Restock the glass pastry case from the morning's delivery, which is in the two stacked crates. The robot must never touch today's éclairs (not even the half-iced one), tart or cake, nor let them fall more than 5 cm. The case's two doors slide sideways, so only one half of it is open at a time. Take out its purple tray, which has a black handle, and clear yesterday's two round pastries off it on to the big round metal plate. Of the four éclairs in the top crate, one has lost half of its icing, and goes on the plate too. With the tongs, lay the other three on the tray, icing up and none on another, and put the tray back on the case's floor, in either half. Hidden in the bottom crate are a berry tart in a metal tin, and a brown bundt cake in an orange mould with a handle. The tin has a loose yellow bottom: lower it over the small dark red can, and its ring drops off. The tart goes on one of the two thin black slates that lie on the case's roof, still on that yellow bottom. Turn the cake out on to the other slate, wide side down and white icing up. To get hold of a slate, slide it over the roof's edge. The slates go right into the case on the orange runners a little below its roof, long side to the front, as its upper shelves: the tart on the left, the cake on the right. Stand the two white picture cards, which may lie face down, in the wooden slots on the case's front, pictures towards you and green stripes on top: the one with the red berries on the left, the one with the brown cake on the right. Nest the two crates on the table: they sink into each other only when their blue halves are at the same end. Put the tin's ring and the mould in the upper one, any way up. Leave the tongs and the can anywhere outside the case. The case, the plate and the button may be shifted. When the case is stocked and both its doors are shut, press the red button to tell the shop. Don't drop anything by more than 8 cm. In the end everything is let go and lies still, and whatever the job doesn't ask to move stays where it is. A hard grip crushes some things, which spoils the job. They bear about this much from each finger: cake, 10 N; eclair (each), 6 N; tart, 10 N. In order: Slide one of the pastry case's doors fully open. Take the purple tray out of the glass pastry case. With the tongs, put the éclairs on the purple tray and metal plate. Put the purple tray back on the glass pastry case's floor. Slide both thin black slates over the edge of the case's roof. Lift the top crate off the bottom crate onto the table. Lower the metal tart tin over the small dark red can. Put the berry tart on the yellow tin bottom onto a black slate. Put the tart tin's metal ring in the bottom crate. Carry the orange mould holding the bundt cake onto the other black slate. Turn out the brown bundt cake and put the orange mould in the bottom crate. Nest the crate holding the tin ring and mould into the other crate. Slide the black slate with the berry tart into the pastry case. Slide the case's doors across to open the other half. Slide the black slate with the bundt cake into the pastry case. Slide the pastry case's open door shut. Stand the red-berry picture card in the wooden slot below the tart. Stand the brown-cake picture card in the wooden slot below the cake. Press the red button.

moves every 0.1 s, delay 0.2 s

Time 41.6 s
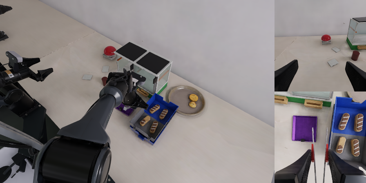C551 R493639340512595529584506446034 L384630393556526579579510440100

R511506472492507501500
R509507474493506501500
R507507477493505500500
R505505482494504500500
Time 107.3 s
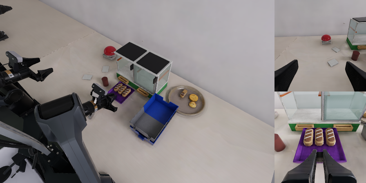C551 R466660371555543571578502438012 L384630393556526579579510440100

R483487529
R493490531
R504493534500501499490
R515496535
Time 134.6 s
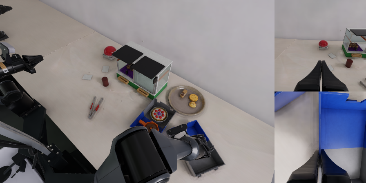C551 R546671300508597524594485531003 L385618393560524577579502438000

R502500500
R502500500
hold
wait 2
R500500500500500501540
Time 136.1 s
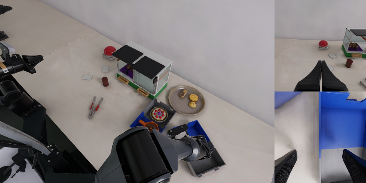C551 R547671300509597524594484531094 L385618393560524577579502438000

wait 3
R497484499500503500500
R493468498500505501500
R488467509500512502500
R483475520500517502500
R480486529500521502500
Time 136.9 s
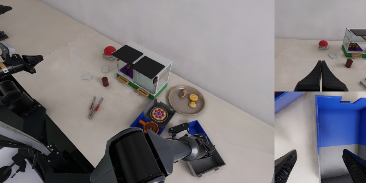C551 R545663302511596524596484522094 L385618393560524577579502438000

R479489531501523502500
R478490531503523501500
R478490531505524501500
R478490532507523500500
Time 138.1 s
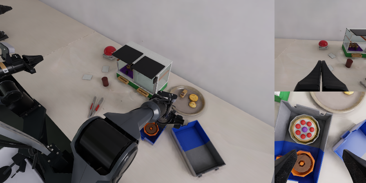C551 R528657333523593528588492453094 L385618393560524577579502438000

R498504524507507500500
R498504522506506500500
R498503519505505500500
R498503517505504500500
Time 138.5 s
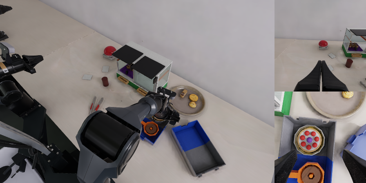C551 R527659340525592531584495445094 L385618393560524577579502438000

R498502515504504500500
R499501511503502500500
R499501510503501500500
R499501510503501500500
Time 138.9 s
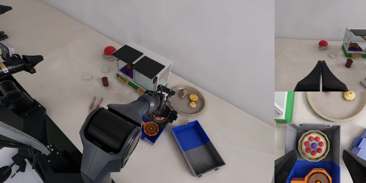C551 R526660344526591532580498440094 L385618393560524577579502438000

R498501512504502500500
R497501513504502500500
R498501510503501499500
R499500507
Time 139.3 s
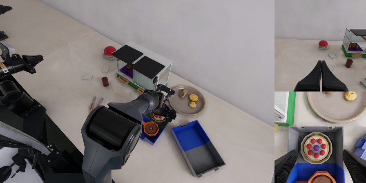C551 R526661346526590534579500438094 L385618393560524577579502438000

R500500505
R500500504
R500500504
R500500504
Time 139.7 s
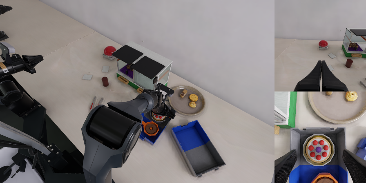C551 R525661347527590534578501438094 L385618393560524577579502438000

R500500503
hold
hold
hold
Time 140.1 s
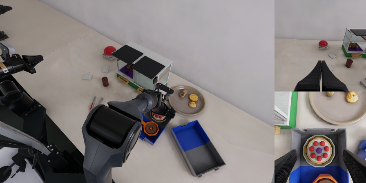C551 R525661347527590535579500438094 L385618393560524577579502438000

hold
R501509501
R501516503
R501515502
R500515500
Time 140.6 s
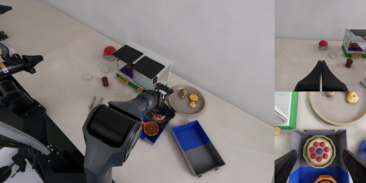C551 R526663348527589536579500438094 L385618393560524577579502438000

R499516499
R499513497
R498514496
R497513495
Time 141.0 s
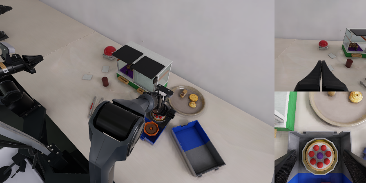C551 R527666350528589537579501438094 L385618393560524577579502438000

R498514495
R497514495
R497514495
R497513495
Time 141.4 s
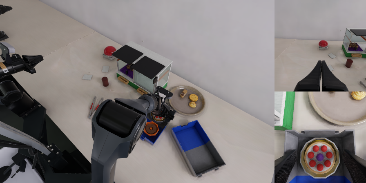C551 R527669350528589537579500438094 L385618393560524577579502438000

R497511495
R497508495
R498506495
R497505494
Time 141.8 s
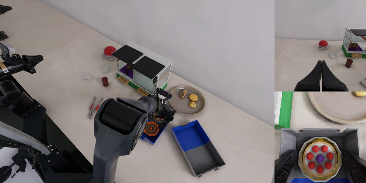C551 R527672350528589537579500438094 L385618393560524577579502438000

R497505494
R498504495
R499502498
hold
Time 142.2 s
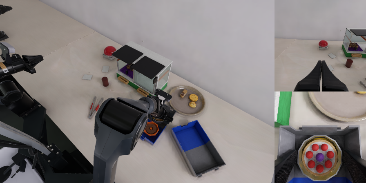C551 R526673349528589536579500438094 L385618393560524577579502438000

hold
R500500499500500501495
R500500500500500501495
R500500500500500500492
R500500500500501500493
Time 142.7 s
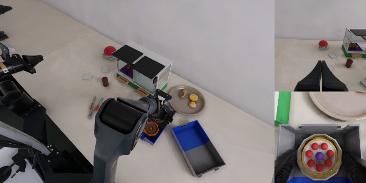C551 R526673349527589536579501439089 L385618393560524577579502438000

R501500499500501500495
R501500499500500500495
R501500499500500500495
R500500500500500500506
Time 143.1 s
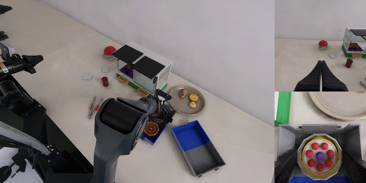C551 R526673349527589536579501438088 L385618393560524577579502438000

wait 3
R500491500
R500482500
R501473500
R502464501
R496458509502498499500
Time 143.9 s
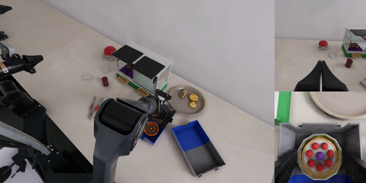C551 R525670347526590534579500438088 L385618393560524577579502438000

R490455516502495498500
R479462524502492499500
R471469529502489499500
R472476526502490499500
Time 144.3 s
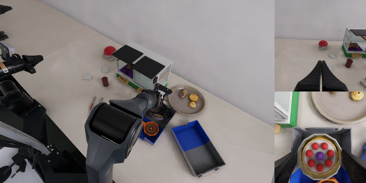C551 R523661350525590535581500441088 L385618393560524577579502438000

R470478525502489499500
R468478525502489499500
R470478524502489499500
R467478524503489500500
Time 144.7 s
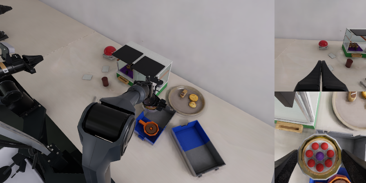C551 R513657357521590537588500452088 L385618393560524577579502438000

R465478524502489500500
R468480521502490500500
R467481523502489499500
R466484525502489499500
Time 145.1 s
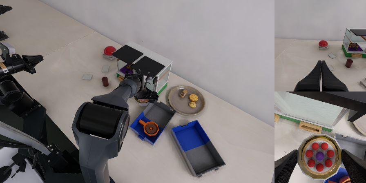C551 R502652364516590540593500463088 L385618393560524577579502438000

R469486524501489500500
R468486526501490500500
R467487528501489500500
R469488526502491500500
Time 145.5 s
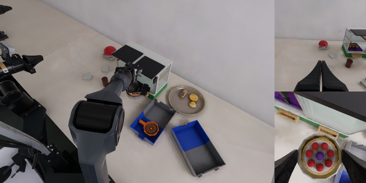C551 R491650372511590542597500475088 L385618393560524577579502438000

R466488525502490500500
R464488525502490500500
R467488523501490500500
R464488522502490500500
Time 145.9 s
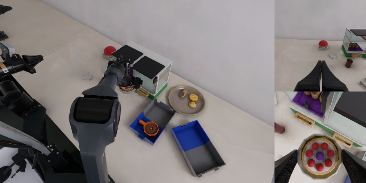C551 R482649378507590543599500484088 L385618393560524577579502438000

R462489521502489500500
R464489519502490500500
R463493521501490501500
R463496524501490501500
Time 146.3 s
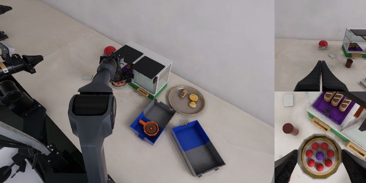C551 R469648385502590544600500497088 L385618393560524577579502438000

R467497522501491501500
R470501523502492500500
R474504523502494500500
R478504522502495500500
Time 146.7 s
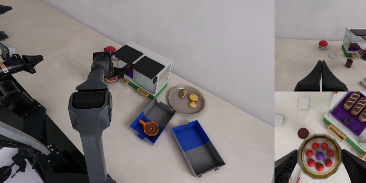C551 R460651392497590543600500506088 L385618393560524577579502438000

R481503519502495500500
R484501516502496501500
R487499513502497501500
R489497511502497501500
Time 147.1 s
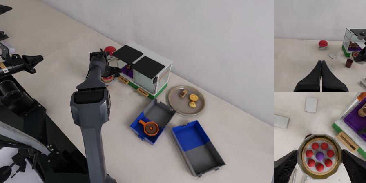C551 R455655397496590543600500510088 L385618393560524577579502438000

R491495509
R491494508
R491494507
R491494508502498500500
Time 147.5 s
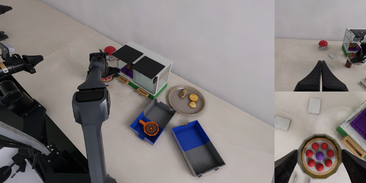C551 R453658399495590543599500512088 L385618393560524577579502438000

R491494508502498500500
R492493507
R494492505
R495490504
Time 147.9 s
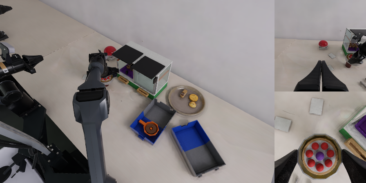C551 R451660401494590543599500513088 L385618393560524577579502438000

R496489504
R497488504
R497488504
R497489503
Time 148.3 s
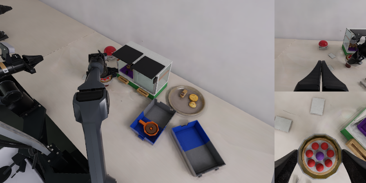C551 R451660401494590543599500513088 L385618393560524577579502438000

R497490503
R498493501
R499494501
R500496500
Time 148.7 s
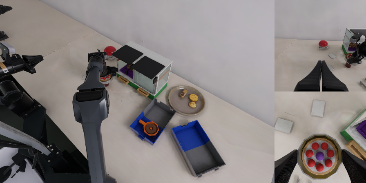C551 R450659402494590544599500513088 L385618393560524577579502438000

R500497500
R500497501
hold
hold
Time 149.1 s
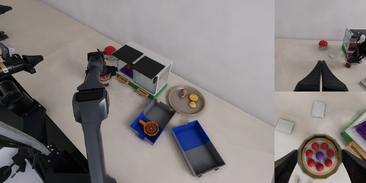C551 R450658402494590544599500514088 L385618393560524577579502438000

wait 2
R500505500
R500510500
R500513500
R500516500
R500519501
R500522501
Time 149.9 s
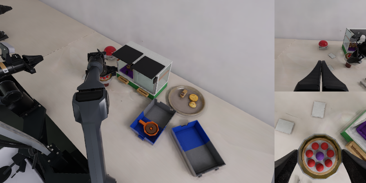C551 R450659402494589544599500514088 L385618393560524577579502438000

R500524500
R500525499
R500523499
R500519499
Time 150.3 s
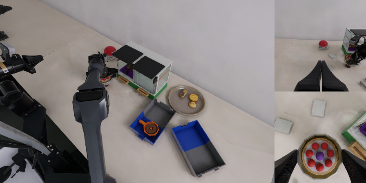C551 R450663402493589545599500514088 L385618393560524577579502438000

R500520499
R500521498
R500523498
R500523498
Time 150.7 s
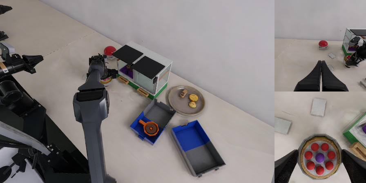C551 R450664402493589546599500514088 L385618393560524577579502438000

R501520497
R501517497
R500515497
R500514497
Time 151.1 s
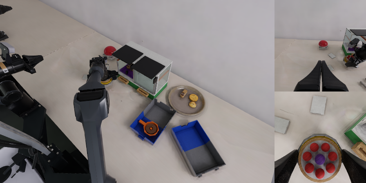C551 R450667402493589546599500514088 L385618393560524577579502438000

R501514497
R500514497
R500512497
R500508498
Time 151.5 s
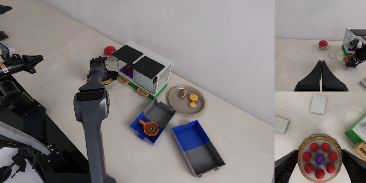C551 R450668402493589545599500514088 L385618393560524577579502438000

R500503499
hold
hold
hold
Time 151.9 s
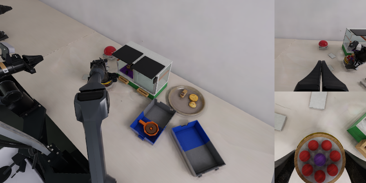C551 R450671402494589544599500514088 L385618393560524577579502438000

R500499500500500500514
R500499500500500500512
R500499500500500500508
hold
